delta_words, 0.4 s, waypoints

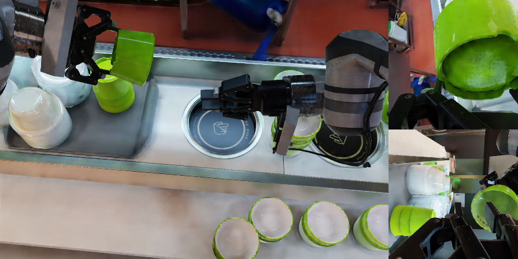R 27 589 395, -99 10 2, -10 -99 1, 36. L -156 534 478, 72 63 29, -25 63 -74, 84. Camera 961, 0 88 48, 100 0 0

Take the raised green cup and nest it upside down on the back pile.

R right 10 down 60 near 90 tipnear 1 cw 2 tipright 34 close 1 L left 40 down 20 away 60 tipnear 4 ccw 6 tipleft 30 close 39
